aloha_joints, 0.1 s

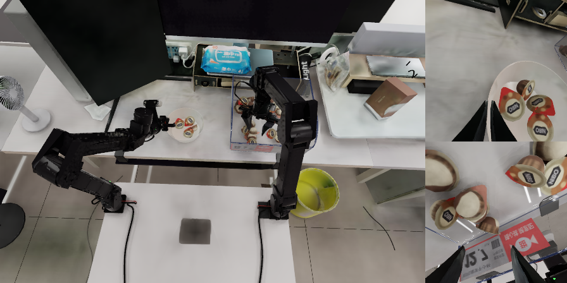R joints 12 115 93 -87 -4 42, 294 -225 83, -36 0 -93, -48 -86 18, 53. L joints -24 83 29 19 1 -21, 346 148 57, 73 -35 -59, -19 -93 32, 5. Camera -177 -49 890, 46 0 -89, 4 -100 2
[-0.422, 1.452, 0.513, 0.330, 0.011, -0.375, 0.05, 0.212, 2.010, 1.625, -1.516, -0.075, 0.739, 0.60]

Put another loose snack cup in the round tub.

[-0.422, 1.452, 0.513, 0.330, 0.011, -0.375, 0.00, 0.212, 2.013, 1.625, -1.512, -0.085, 0.739, 0.61]
